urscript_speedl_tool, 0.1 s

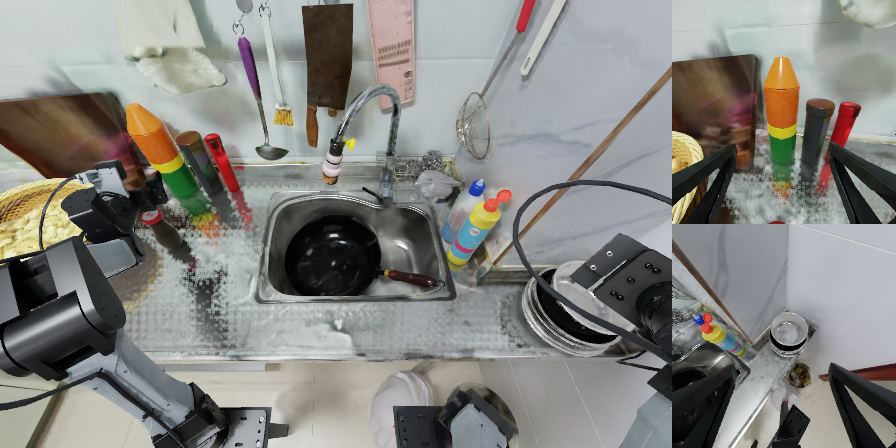R 363 312 128, 60 64 48, 62 0 -78, 97. L -497 473 494, -18 4 98, 98 -1 18, 97. Camera 695, -1 80 60, 100 2 0

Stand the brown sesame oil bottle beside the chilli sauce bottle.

speedl(in_tool([0.000, 0.000, 0.000, 0.00, 0.00, 0.00]), a=5) # right
rq_move(1) # right
speedl(in_tool([-0.241, -0.010, -0.186, 0.10, -0.28, -0.05]), a=5) # left
rq_move(0) # left
